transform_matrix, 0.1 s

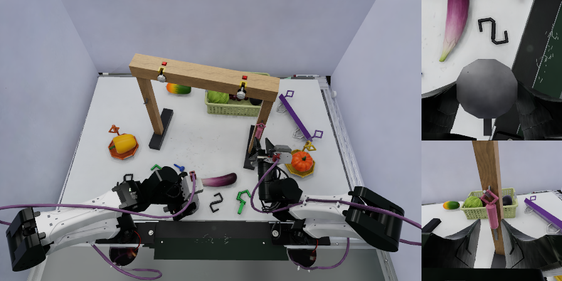R 255 -156 225, 97 -1 24, 3 -99 -14, 34. L 95 87 72, 18 -71 -68, -96 -29 4, 78. Camera -172 21 944, 51 -1 -86, 0 -100 1
right matrix: -0.234 0.028 0.972 0.255 -0.147 -0.989 -0.007 -0.156 0.961 -0.144 0.236 0.225; gripper: 0.034
left matrix: 0.226 -0.957 0.181 0.095 -0.642 -0.286 -0.711 0.087 0.732 0.045 -0.680 0.072; gripper: 0.078

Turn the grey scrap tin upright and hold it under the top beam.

right matrix: -0.235 0.027 0.972 0.255 -0.143 -0.990 -0.007 -0.156 0.961 -0.141 0.236 0.225
left matrix: 0.324 -0.912 0.251 0.110 -0.424 -0.377 -0.823 0.061 0.846 0.160 -0.509 0.113; gripper: 0.036
